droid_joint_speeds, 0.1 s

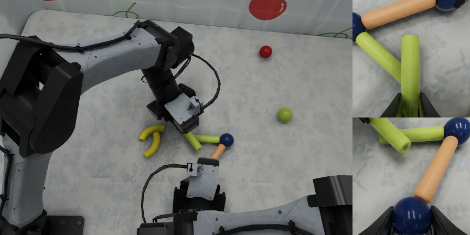R joints 92 105 53 -48 47 102, 113 -48 30, 73 -8 -67, -10 -99 2, 34. L joints -40 127 95 -67 35 106, 239 -12 42, -45 -37 -81, -61 79 -2, 16. Camera -20 -1 678, 41 1 -91, 1 -100 -1

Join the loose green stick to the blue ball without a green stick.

[0.00, 0.00, 0.00, 0.00, 0.00, 0.00, 0.77, -0.03, 0.03, -0.02, -0.02, 0.01, 0.13, 0.99]
